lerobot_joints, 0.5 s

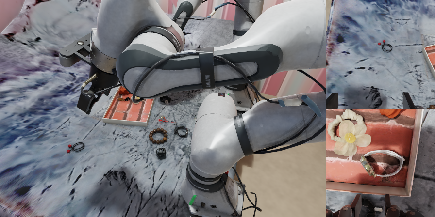R joints 8 7 7 -146 -2 150 -4, 430 -186 91, -4 -1 -100, 35 -94 0, 37. L joints 7 -63 5 -164 -1 128 10, 346 359 388, 46 -1 -89, 1 -100 1, 89. Camera -21 701 767, 30 -69 -66, -91 -40 0
{"right_j1.pos": 7.8, "right_j2.pos": 7.1, "right_j3.pos": 7.3, "right_j4.pos": -145.6, "right_j5.pos": -2.0, "right_j6.pos": 150.0, "right_j7.pos": -4.1, "right_grip.pos": 41, "left_j1.pos": 7.1, "left_j2.pos": -63.2, "left_j3.pos": 4.7, "left_j4.pos": -164.2, "left_j5.pos": -1.3, "left_j6.pos": 127.6, "left_j7.pos": 9.7, "left_grip.pos": 99}

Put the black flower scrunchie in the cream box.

{"right_j1.pos": 8.7, "right_j2.pos": 3.4, "right_j3.pos": 6.9, "right_j4.pos": -157.4, "right_j5.pos": -0.7, "right_j6.pos": 160.2, "right_j7.pos": 6.2, "right_grip.pos": 42, "left_j1.pos": 7.1, "left_j2.pos": -63.2, "left_j3.pos": 4.7, "left_j4.pos": -164.2, "left_j5.pos": -1.3, "left_j6.pos": 127.6, "left_j7.pos": 9.7, "left_grip.pos": 99}
